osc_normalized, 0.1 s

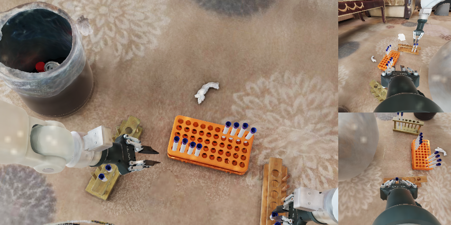R 328 -219 119, -4 34 -94, 99 12 0, 14. L 356 106 206, 33 -62 -71, -89 -46 -1, 24. Camera 87 -15 1212, 36 12 -92, 31 -95 0

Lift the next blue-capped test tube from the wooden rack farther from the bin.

[-0.004, 0.002, 0.084, 0.000, 0.000, 0.000, 1.00, 0.000, 0.000, 0.000, 0.000, 0.000, 0.000, 0.50]
